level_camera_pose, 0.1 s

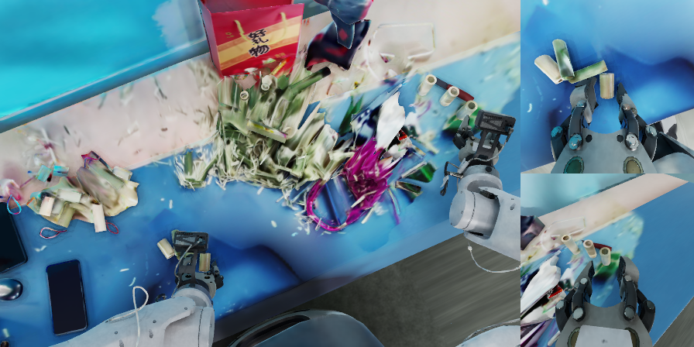R 485 1054 376, 21 35 91, 97 1 -22, 44. L -126 1132 61, 3 87 49, 100 -1 -5, 33. Camera 1148, 0 97 24, 100 0 0
R621764344521535591597501478044 L469783265503587549600499495033

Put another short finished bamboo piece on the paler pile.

R621756342520534592598500479045 L469783265503587550600500495000
